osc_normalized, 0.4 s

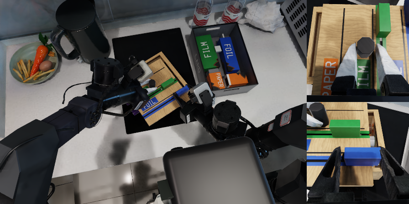R 335 -100 178, 87 31 -37, 34 -94 0, 42. L 387 -8 180, 27 -74 -62, -94 -35 1, 20. Camera 162 40 743, 29 -7 -96, -24 -97 0

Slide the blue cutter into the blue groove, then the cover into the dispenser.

[-0.020, 0.055, -0.001, 0.000, 0.000, 0.000, 1.00, 0.000, 0.000, 0.000, 0.002, -0.002, 0.003, 1.00]
